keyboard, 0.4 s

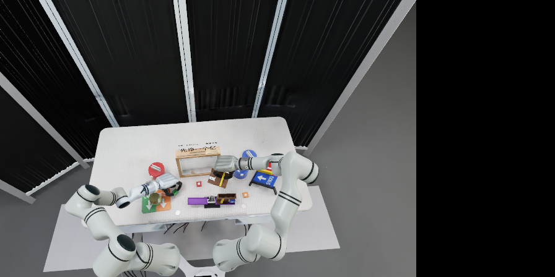R 57 1069 476, -9 88 -46, -96 4 28, 7, tips -13 100 101, -31 110 130, -29 87 77, -41 86 60, -60 81 54. L -190 1206 456, 44 78 -45, 72 -1 69, 26, tips 17 94 111, 42 116 138, 36 84 80, 49 85 63, 64 81 53. Camera 1233, -1 83 55, 100 1 0

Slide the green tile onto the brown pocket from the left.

R> x7 L> a1 f1 w8 q16 x26
